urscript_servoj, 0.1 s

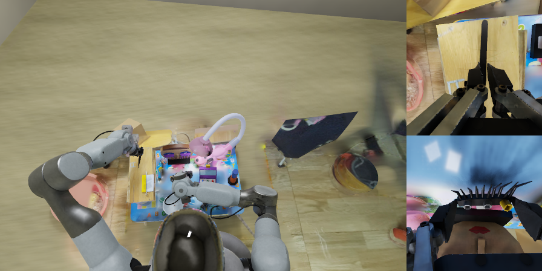R joints -14 76 -47 95 -77 23 -79, 473 82 35, 50 9 -86, -18 98 0, 68. L joints -67 -65 138 -88 -156 30 -9, 558 291 140, 19 -1 -98, -7 -100 -1, 9. Camera 42 -32 1288, 47 -2 -88, -7 -100 -1
servoj([-0.2371, 1.3283, -0.8266, 1.6656, -1.3410, 0.4097, -1.3868]) # right
rq_move(66) # right
servoj([-1.1631, -1.1366, 2.4056, -1.5306, -2.7242, 0.5203, -0.1586]) # left
rq_move(231) # left

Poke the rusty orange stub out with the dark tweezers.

servoj([-0.2438, 1.3271, -0.8308, 1.6539, -1.3532, 0.4102, -1.3726]) # right
rq_move(117) # right
servoj([-1.1513, -1.1373, 2.4050, -1.5265, -2.7218, 0.5103, -0.1563]) # left
rq_move(255) # left
